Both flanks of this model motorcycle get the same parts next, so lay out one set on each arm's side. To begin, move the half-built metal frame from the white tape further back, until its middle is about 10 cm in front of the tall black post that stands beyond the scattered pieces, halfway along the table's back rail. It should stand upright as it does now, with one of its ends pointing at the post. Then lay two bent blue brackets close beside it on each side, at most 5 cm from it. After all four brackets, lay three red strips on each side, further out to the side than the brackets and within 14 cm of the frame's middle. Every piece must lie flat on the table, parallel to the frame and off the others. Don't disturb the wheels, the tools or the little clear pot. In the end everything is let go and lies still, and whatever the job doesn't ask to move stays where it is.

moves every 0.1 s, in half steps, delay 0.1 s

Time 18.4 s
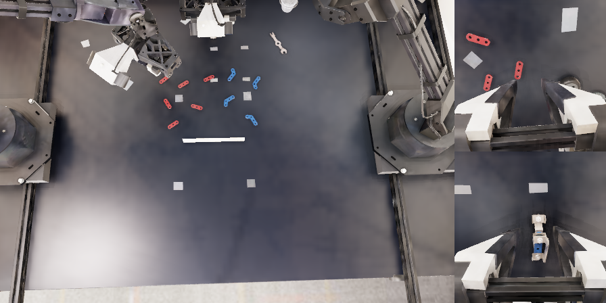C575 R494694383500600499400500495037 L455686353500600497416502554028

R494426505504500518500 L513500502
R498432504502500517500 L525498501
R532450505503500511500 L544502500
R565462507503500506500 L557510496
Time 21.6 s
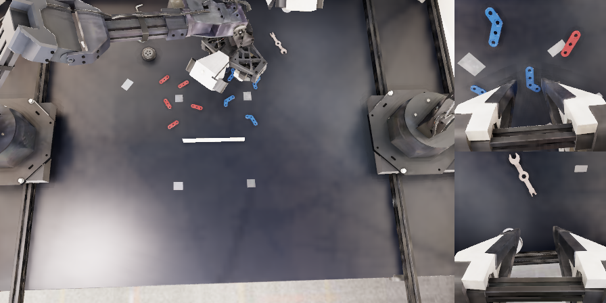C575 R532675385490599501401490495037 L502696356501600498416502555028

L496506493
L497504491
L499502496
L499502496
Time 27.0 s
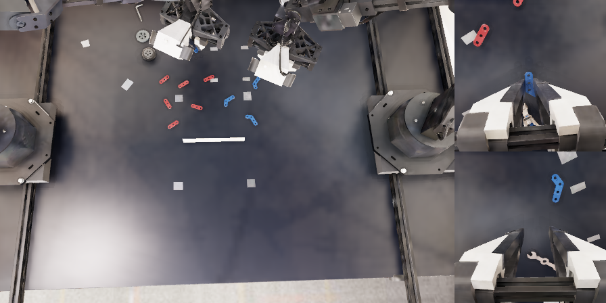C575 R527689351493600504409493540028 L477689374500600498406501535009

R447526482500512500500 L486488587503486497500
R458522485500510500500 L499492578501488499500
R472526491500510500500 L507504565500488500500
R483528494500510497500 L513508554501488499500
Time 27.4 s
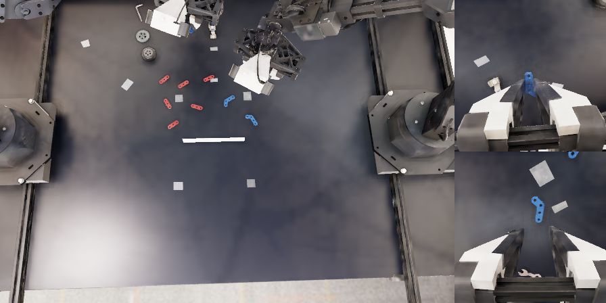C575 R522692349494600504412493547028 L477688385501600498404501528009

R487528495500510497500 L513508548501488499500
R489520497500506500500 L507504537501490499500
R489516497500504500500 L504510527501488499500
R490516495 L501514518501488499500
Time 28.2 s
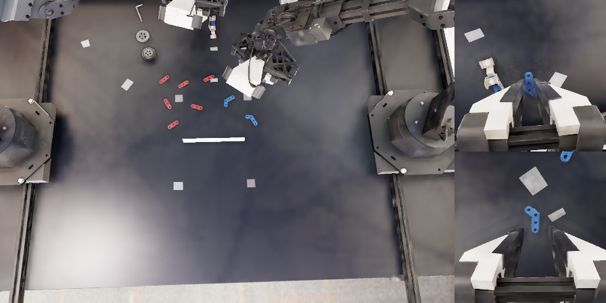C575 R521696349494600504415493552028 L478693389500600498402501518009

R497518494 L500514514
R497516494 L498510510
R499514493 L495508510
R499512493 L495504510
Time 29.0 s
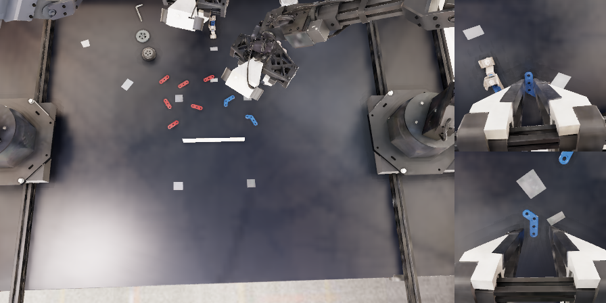C575 R520698349494600504415493552028 L479694391501600499401502517009

R499504496 L497502506
R499504496
R500504497
R500504497
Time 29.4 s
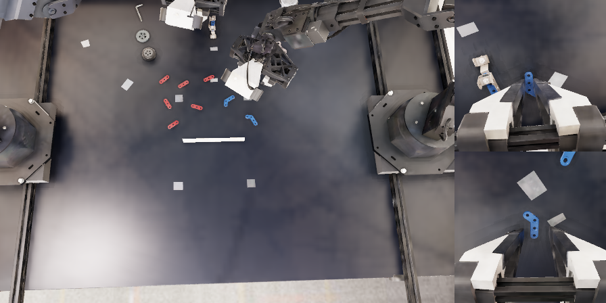C575 R520698349494600504415493552028 L478695391501600499401501516009

R500498494 L505498509
R503494494 L509498519
R502494493 L507500516
R503496494501500501500 L503498511500498500500
R500500494 L501500504
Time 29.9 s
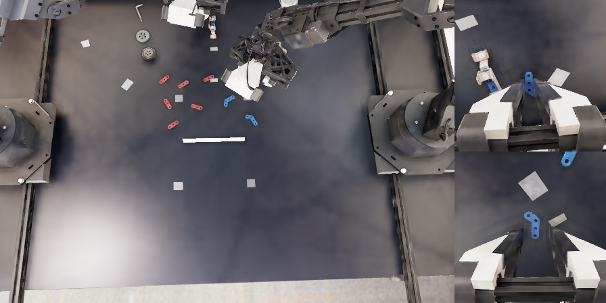C575 R521698348494600505415493552028 L479696393501600498401501516009

R502504496 L503502503
R502502496501500501484 L503502503
R503502494500500500484 L501502501
R504502493499498499485 L501500501500500500508
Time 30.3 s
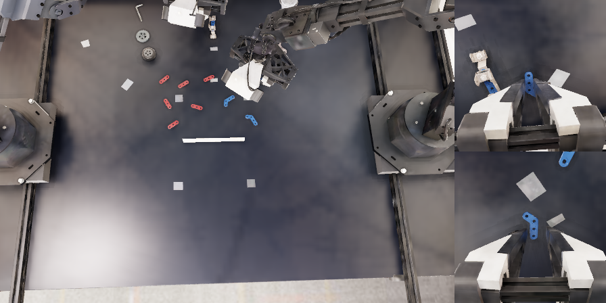C575 R520698349493600506415491552013 L479696393501600498401501516009

R506502495499498499493 L501500501500500500508
R506504495 L501498501500500500506
R504502493
R503488494 L501480501500504500500
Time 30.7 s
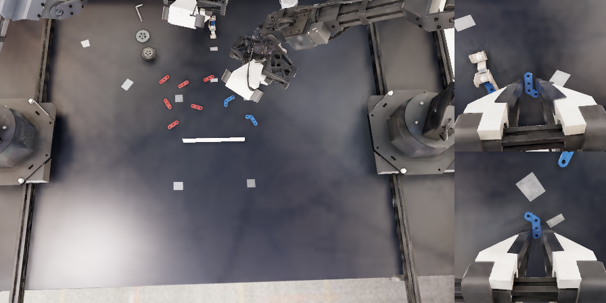C575 R520698349493600506415491552009 L478697393500600498401501516015

R503474494 L501464501500506500500
R503456509 L495452483500514500500
R498444524501494501500 L491440467501522499500
R503446547501492504500 L489446442503526497500
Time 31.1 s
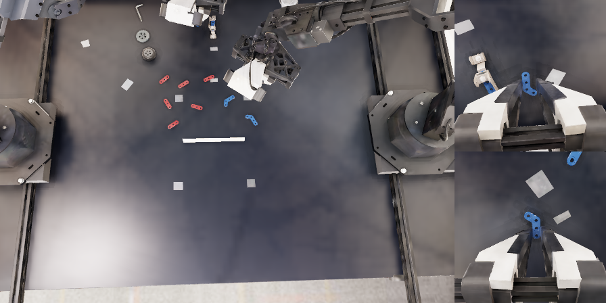C575 R522694348496600504414494550009 L477692391499600497402500521015

R508452567503494506500 L489462422503526497500
R514460570503498506500 L495474419503524497500
R518460568503496506500 L499482418503524497512
R524458569503494506500 L504486417501522499512
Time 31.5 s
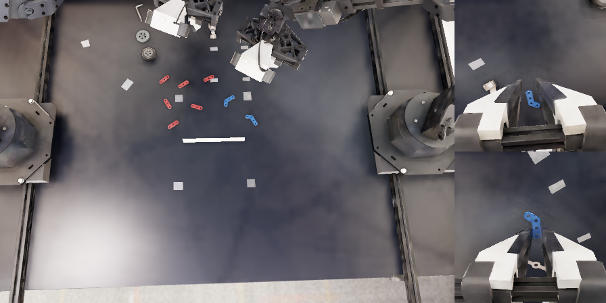C575 R526689357495600504411494545009 L475689380499600498406500533020

R528456573503494506500 L508488413501522499506
R517466556503498506500 L507490438501516499500
R508472558503498506500 L517490440501516499500
R505478567501494504500 L524490436501518499500
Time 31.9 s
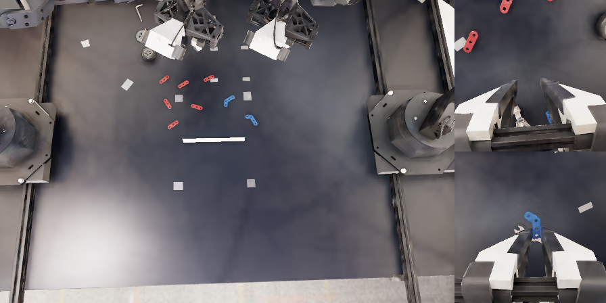C575 R530684366494600504409493541009 L477688367499600498409500542027

R509478582503494503500 L533490422501522499500
R508488564 L526490440501516499500
R486502555503498503500 L533492441501516499500
R462516553503494503500 L540490443501516499500
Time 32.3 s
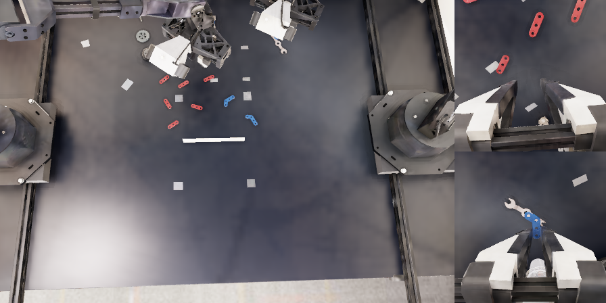C575 R531683375493600504408492538009 L482688358499600498413500550027

R453524561501494501500 L550492433501520499500
R468514547 L538498447500516500500
R461510546501496501500 L541504450500516500500
R444510545501494504500 L548504452500516500500
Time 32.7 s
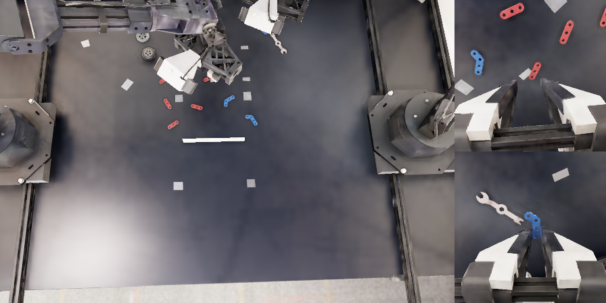C575 R524688382493600504406492535009 L489687350500600498418501558027

R435510545501494504500 L552506448500518500500
R428504543503492503500 L553512442500524500500
R425500538501490501500 L548518449500526500500
R436496528503490503500 L536518463500522500500
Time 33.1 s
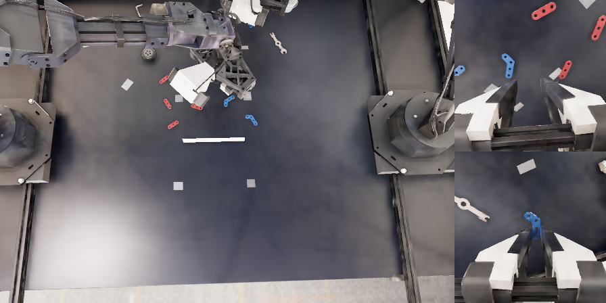C575 R514691389493600503405492531009 L498689342499600498425501566027

R444494523503490503500 L522520474500520500500
R448496521503490503500 L512522486500520500500
R456494520503492503500 L507524490501518499500
R466490516503494503500 L507516490501514499500
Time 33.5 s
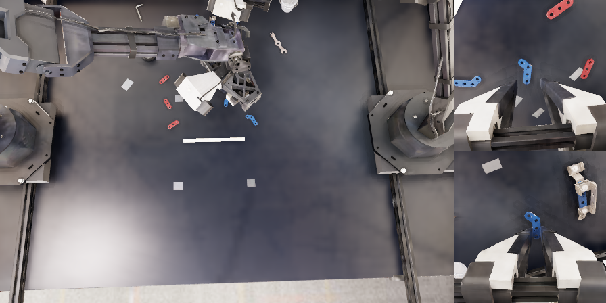C575 R506692391493600503404492526009 L501693340499600498432501574027

R476496512503492503500 L503516492500510500500
R483502511503492503500 L500516492501510501500
R484504509503492503500 L502516493501508501500
R484498509503494506500 L500512489500508500500
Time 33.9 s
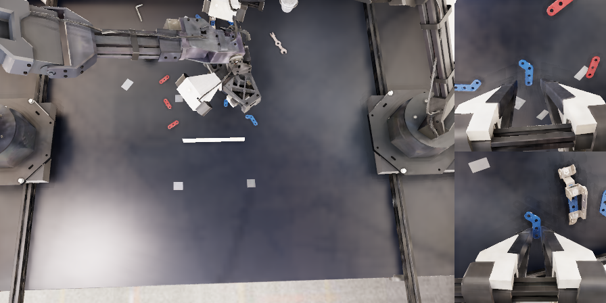C575 R504695392493600502403493522009 L501695341500600498435501576027

R486496508503494506500 L500510492500506500500
R488500508503496506500 L499512490
R488502508 L496514490
R490500507 L496514490
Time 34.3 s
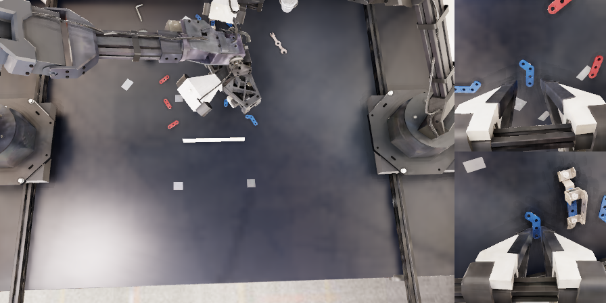C575 R503696392492600502402492520009 L502696341501600499436501577027

R493498507 L496510490
R494492505 L495510491
R496492504 L496508490
R494490505 L496508490
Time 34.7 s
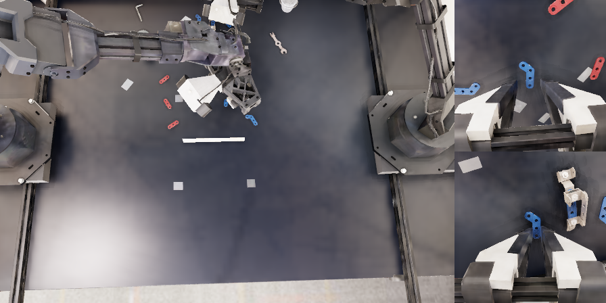C575 R503697392492600502402492520009 L502696341500600499436501577027

R494492505 L497506491
R494492505 L497504491
R496492507 L497502494
R496492504 L497504494
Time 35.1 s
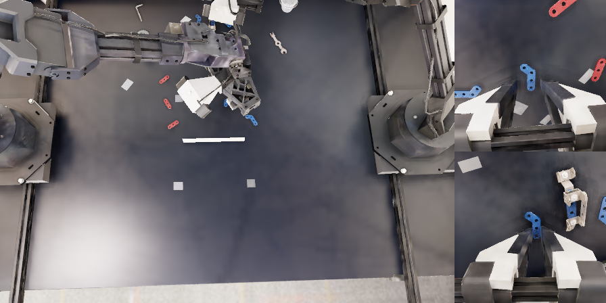C575 R503697392491600502402491520009 L502697340500600499437501577027

R497492506 L497502494
R498494504 L499502496
R500496503 L497502494
R500496503 L499502496
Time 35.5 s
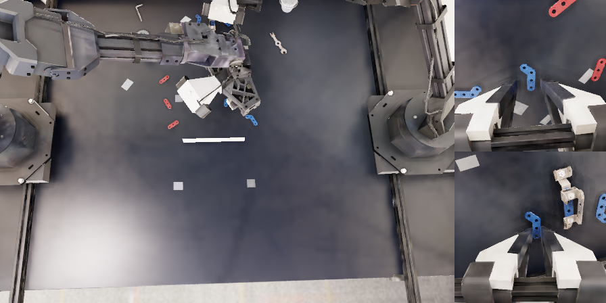C575 R502696393491600503402490520008 L502697340500600499437501577027

L499502496
R500496503 L499502496
L497502497
L499502496
L499502496
L497502494
L499502496
L497502494
L499502496
R500500506 L499502496500500503485
R500502511 L500502497499500501485
R504508510 L500500497500500500485
R505512506499500496500 L501502501500500500493
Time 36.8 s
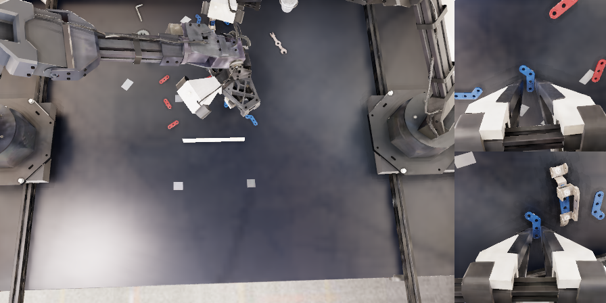C575 R502695394490599504402489519008 L501697340499600499437500578009

R506516500
R506520497
R506518497497500497508 L501492499
R506518497497500497508 L501480501
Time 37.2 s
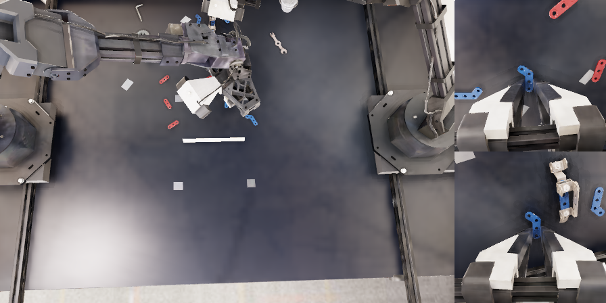C575 R502695394490599504402490519010 L501697340499600499437500578009

R504518496497500497506 L499468501500496500500
R506518497 L500458506500492497500
R506500497497498497500 L490448515502486496500
R506482497497496497500 L478442526502482493500
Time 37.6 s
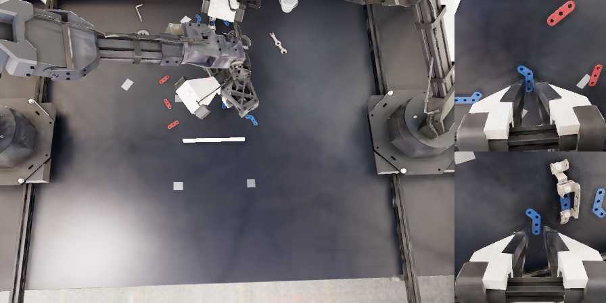C575 R502696394491600503402491518016 L499694339497600498434500576009

R516466482499488499500 L458452537502478496500
R528454468500480500500 L445458549502476496500
R541458447500478500500 L442466552502476496500
R546468435501480501500 L443472551503478494500
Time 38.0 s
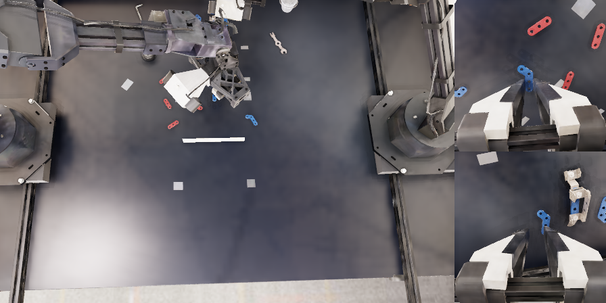C575 R507691390492600501401492509016 L491690344497600498427500569009

R541480433501482501500 L451476547503482494500
R540490426500482500511 L456478544502484496500
R540496420500482500511 L456482547503484497500
R543498418500482500506 L456480547502482496500
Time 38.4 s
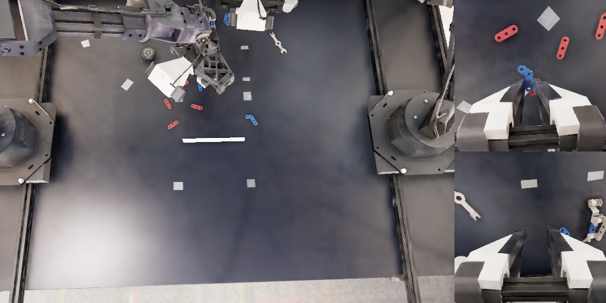C575 R514689380491600501400491500025 L482689349498600498422500562009

R529498437500486500500 L468482539503486497500
R527498436499486499500 L471484542503486497500
R529496426499486499500 L466486543503486497500
R532492415499482499500 L462484553502484496500
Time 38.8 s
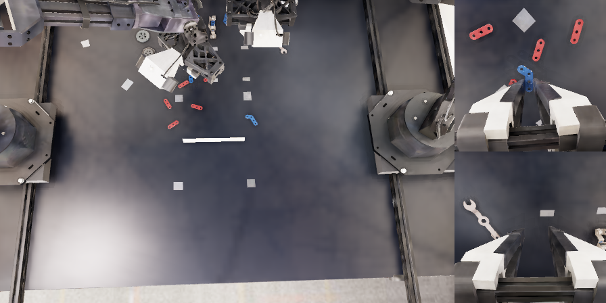C575 R520688370491600501401491492026 L477689354498600498418500557009

R523498434499486499500 L472484543502486496500
R517500431499486499500 L479486548503486497500
R516502424500484497500 L482486550503486497500
R518500409500482497500 L480486560503486497500
